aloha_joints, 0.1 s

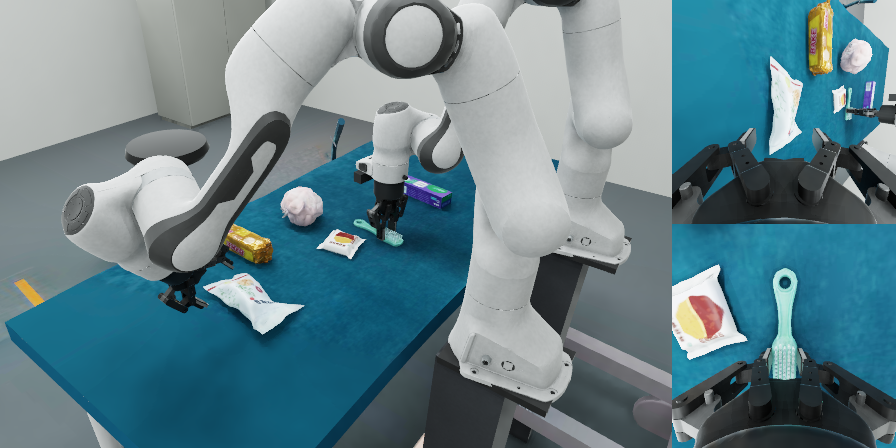R joints 22 18 13 -143 -12 161 9, 368 33 24, 0 0 -100, -14 -99 0, 34. L joints 33 26 13 -109 -34 103 22, 435 532 129, 4 -62 -78, -7 -78 62, 76. Camera -198 980 712, 52 -68 -52, -79 -61 0
[0.579, 0.458, 0.225, -1.911, -0.588, 1.801, 0.384, 0.89, 0.386, 0.320, 0.233, -2.499, -0.213, 2.802, 0.165, 0.40]

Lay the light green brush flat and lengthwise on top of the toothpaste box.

[0.579, 0.458, 0.225, -1.911, -0.588, 1.801, 0.384, 0.89, 0.381, 0.317, 0.239, -2.494, -0.203, 2.790, 0.146, 0.00]
